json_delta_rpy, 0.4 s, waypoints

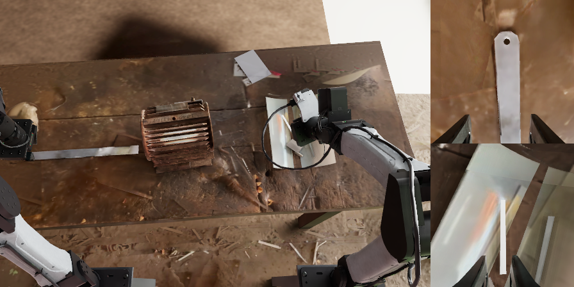R 405 -233 57, 49 24 -84, 42 -91 -1, 20. L 332 492 65, 2 7 -100, 100 2 2, 45. Camera 5 9 872, 39 -1 -92, -1 -100 1

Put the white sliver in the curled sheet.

{"right": {"position": {"x": 8.0, "y": 0.8, "z": 18.4}, "rotation": {"roll": 0.3, "pitch": -2.7, "yaw": 0.0}}, "left": {"position": {"x": 0.0, "y": 0.0, "z": -0.2}, "rotation": {"roll": 0.0, "pitch": 0.1, "yaw": 0.1}}}
